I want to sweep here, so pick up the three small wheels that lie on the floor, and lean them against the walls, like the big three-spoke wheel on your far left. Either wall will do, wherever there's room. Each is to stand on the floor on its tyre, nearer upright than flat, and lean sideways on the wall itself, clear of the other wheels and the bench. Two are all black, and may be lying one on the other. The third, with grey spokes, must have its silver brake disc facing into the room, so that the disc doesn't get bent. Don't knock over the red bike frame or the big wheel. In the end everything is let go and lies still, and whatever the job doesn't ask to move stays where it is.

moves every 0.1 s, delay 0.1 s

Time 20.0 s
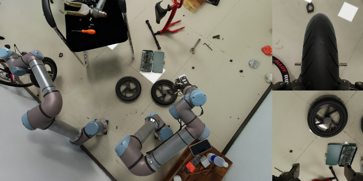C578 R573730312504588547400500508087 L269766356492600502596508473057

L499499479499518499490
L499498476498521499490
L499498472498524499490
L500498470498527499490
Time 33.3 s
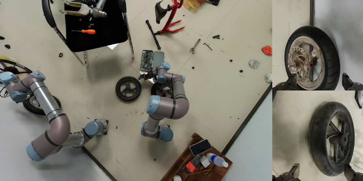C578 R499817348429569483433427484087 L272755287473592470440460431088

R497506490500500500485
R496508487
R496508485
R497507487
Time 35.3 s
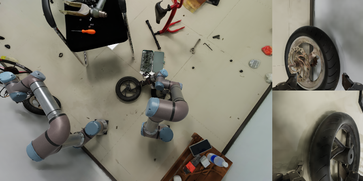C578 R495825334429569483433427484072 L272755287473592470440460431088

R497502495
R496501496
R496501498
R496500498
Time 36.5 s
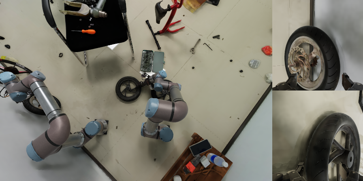C578 R492826332429569483433427484072 L272755287473592470440460431088

R496499499
R497499499500500500460
R498500499500500500460
R498500499500500500460
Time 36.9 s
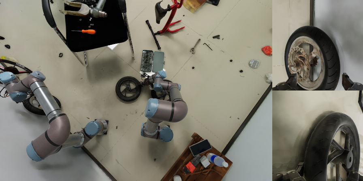C578 R491826332429569483433427484072 L272755287473592470440460431088

hold
R499500500500500500460
R499500500500500500460
R500500500500500500460
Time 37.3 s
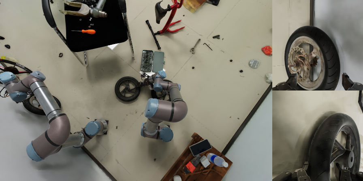C578 R491826332429569483433427484052 L272755287473592470440460431088

R500500500500500500460
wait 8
R499495500500500498490
R499490500501500496490
R498484499501500494490
R497480499502500492490
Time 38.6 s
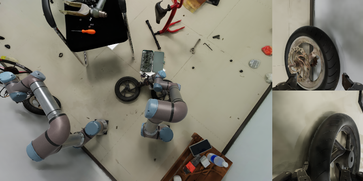C578 R491825332430569483433428484052 L272755287473592470440460431088

R497478500502500492490
R496477500502500491490
R495476500503500491490
R495476500503500490490
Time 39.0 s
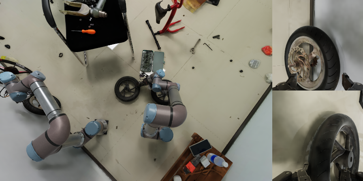C578 R490821331435574484428433483051 L272755287473592470440460431088

R495478500503500491490
R494478500503500491490
R493478500502500491490
R493477500502500491490
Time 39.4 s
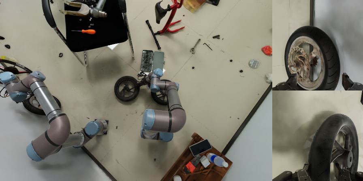C578 R489815331441579485423439481050 L272755287473592470440460431088

R493478500502500491490
R492478499502500491490
R492478499503500491490
R491477499503500491490
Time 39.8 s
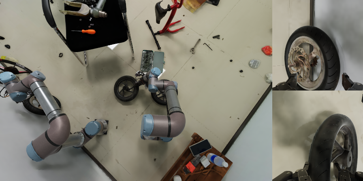C578 R487810331447584486419445480050 L272755287473592470440460431088

R492479499503500491490
R491479499502500491490
R490479499502500491490
R489478498502500491490
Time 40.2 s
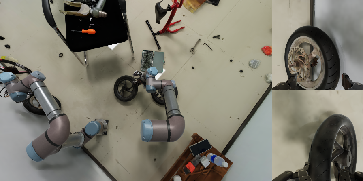C578 R485806330453588488415452479049 L272755287473592470440460431088

R490480498502500492490
R489479498503500492490
R488480498503500491490
R488479498503500491490
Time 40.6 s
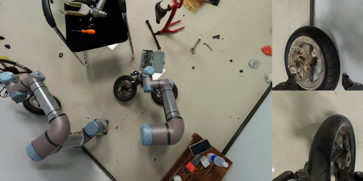C578 R482801329459591489412458478048 L272755287473592470440460431088

R488480498502500491490
R488480498502500491490
R487481498502500491490
R486480498503500491490
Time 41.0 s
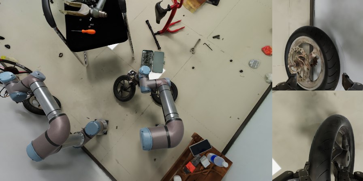C578 R479797329466594491409465478047 L272755287473592470440460431088

R487482498503500492490
R486482498503500492490
R485482498502500492490
R485481497502500491490
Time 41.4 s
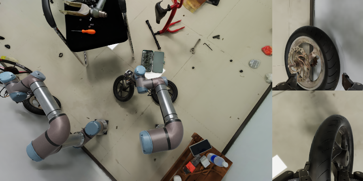C578 R476793328473596493407472477047 L272755287473592470440460431088

R485482497502500492490
R485483497502500492490
R484484497502500492490
R483484497503500491490
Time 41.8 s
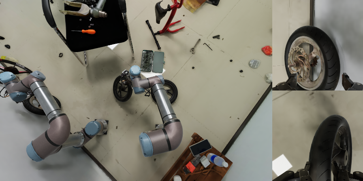C578 R473788327480598494405479476045 L272755287473592470440460431088

R484485497502500492490
R483485497503500492490
R483485497502500492490
R482485497502500491490
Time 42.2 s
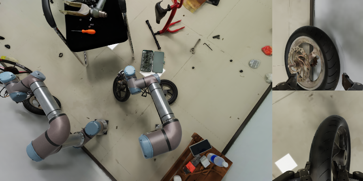C578 R469785326486599496404486476045 L272755287473592470440460431088

R483486497502500492490
R482487497502500492490
R482487497502500492490
R481487497503500491490
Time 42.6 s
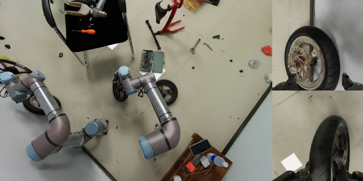C578 R465782325493600498403493476044 L272755287473592470440460431088

R482488497502500492490
R481488496502500492490
R481488496502500492490
R480488496502500491490
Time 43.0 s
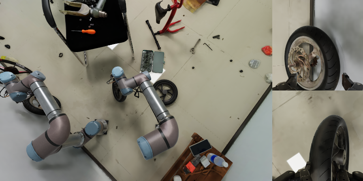C578 R460779324500600499403500476044 L272755287473592470440460431088

R481489496502500492490
R481489496503500492490
R480490496503500492490
R479490496503500491490
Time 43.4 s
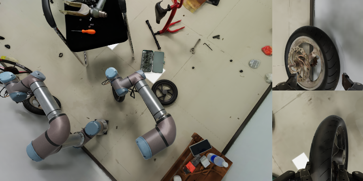C578 R456776323507600501403507476043 L272755287473592470440460431088

R480490496502500492490
R480491496502500492490
R479491496502500492490
R479491496502500492490
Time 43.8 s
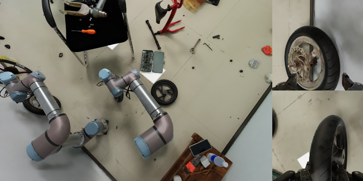C578 R451774322514599503404514476043 L272755287473592470440460431088

R480492496502500492490
R480491496502500492490
R479491496503500491490
R479491496503500491490
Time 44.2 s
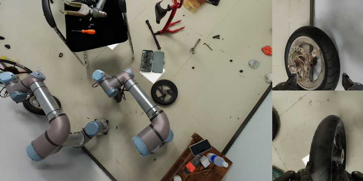C578 R446772321521598504405521476042 L272755287473592470440460431088

R480491496503500492490
R480489496502500492490
R481488496502500492490
R481486496502500491490
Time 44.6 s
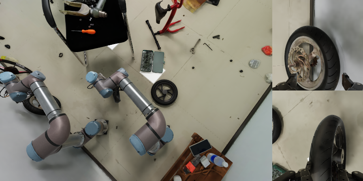C578 R442770319527596506407528476042 L272755287473592470440460431088

R482487497502500492490
R482486497502500492490
R483485497502500492490
R483484497502500492490
